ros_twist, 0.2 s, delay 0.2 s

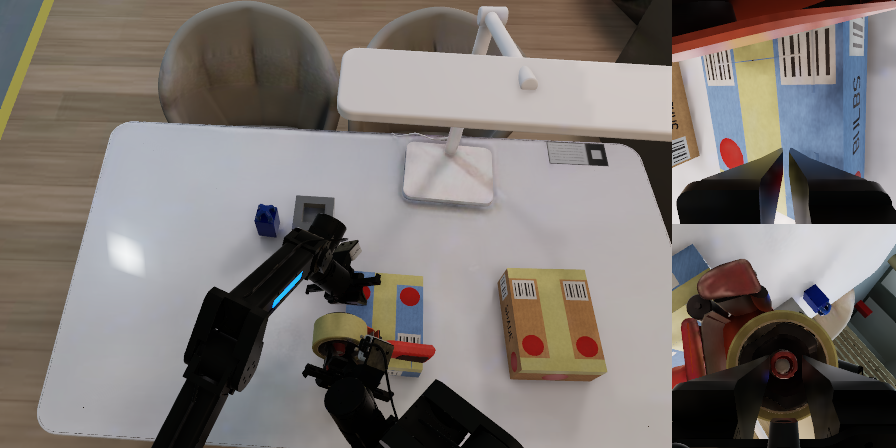R 321 -17 181, 81 26 -53, 12 80 58, 23. L 452 -63 94, -11 -57 -81, 12 80 -58, 0. Camera 67 -26 1104, 49 2 -87, 3 -100 -1

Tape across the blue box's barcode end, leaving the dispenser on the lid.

right_twist: {linear: {x: -0.001, y: 0.000, z: -0.003}, angular: {x: 0.00, y: 0.01, z: 0.02}}
right_gripper: {position: 0.000}
left_twist: {linear: {x: -0.002, y: 0.000, z: -0.001}, angular: {x: 0.00, y: 0.00, z: 0.00}}
left_gripper: {position: 0.000}
